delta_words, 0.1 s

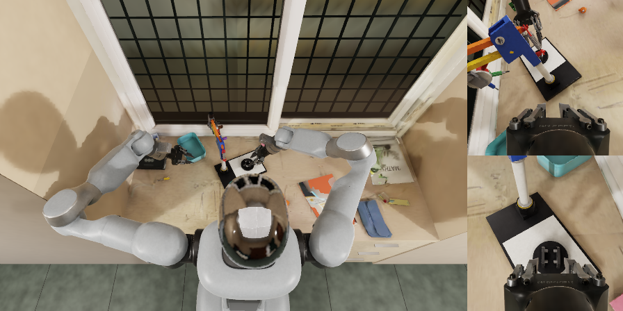R 70 1240 691, -50 86 9, 16 -1 99, 44. L -217 1098 621, 57 80 20, -13 33 -94, 23. Camera 1309, -2 86 50, 100 2 0

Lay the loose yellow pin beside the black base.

R right 2 away 1 tipaway 0 close 1 L left 21 down 9 near 9 tipnear 4 ccw 5 tipleft 5 open 4
